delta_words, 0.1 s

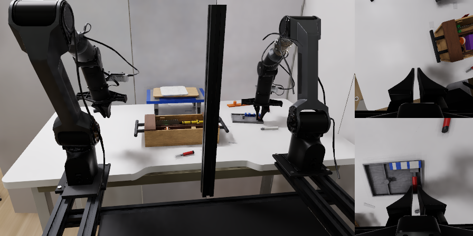R 350 452 1036, 2 99 14, 99 0 -14, 10. L -239 345 822, 5 94 34, 99 0 -14, 7. Camera 475, 0 40 92, 100 0 0

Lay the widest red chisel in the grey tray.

R left 1 up 1 tipaway 0 close 2 L right 0 tipaway 0 close 1
